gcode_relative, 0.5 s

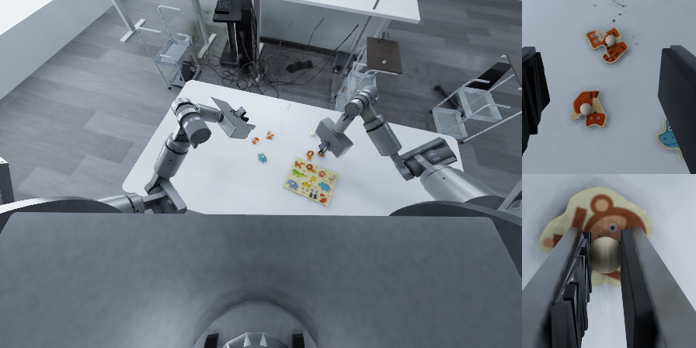R 505 -327 20, 0 0 -100, 86 52 0, 11. L 538 40 189, 42 -57 -71, -80 -60 0, 40. Base. Head 0 68. Camera 63 0 765, 39 -2 -92, 1 -100 2

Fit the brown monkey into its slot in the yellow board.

T1 G91 G1 X-14.3 Y0.2 Z28.6 A-0.3 B0.1 C-8.3 S8.1
T2 G91 G1 X0.0 Y0.0 Z0.0 A0.0 B0.0 C0.0 S40.2
